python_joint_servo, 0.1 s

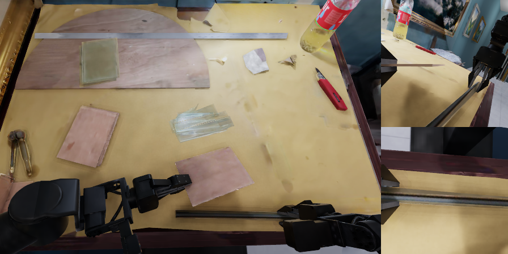R joints 63 -56 1 -149 37 36 52, 90 -232 35, 1 26 -97, 100 3 1, 19. L joints 0 64 -59 -115 -48 -19 15, 186 36 84, 28 -94 -21, -43 7 -90, 3. Camera 160 30 572, 33 -3 -94, -2 -100 2
right.servo_j([1.108, -0.973, 0.022, -2.593, 0.637, 0.628, 0.915])
right.gripper.move(0.019)
left.servo_j([0.002, 1.109, -1.036, -2.006, -0.840, -0.326, 0.264])
left.gripper.move(0.003)

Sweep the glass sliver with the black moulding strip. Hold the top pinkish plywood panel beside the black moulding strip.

right.servo_j([1.124, -0.987, 0.023, -2.580, 0.638, 0.602, 0.906])
right.gripper.move(0.006)
left.servo_j([-0.031, 1.092, -1.040, -2.073, -1.005, -0.277, 0.166])
left.gripper.move(0.000)
